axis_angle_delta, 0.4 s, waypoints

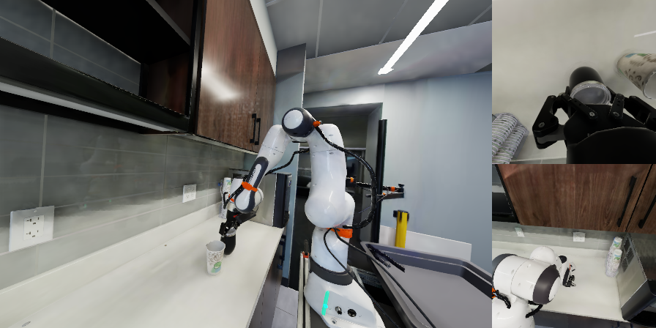R 458 -104 86, 16 -4 -99, 23 97 -1, 83. Camera 106 576 505, 38 -92 -1, -92 -38 8

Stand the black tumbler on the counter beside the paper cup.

position: 0.0 0.1 0.0; rotation: -0.59 -0.59 0.56 0.1; gripper: 6.9
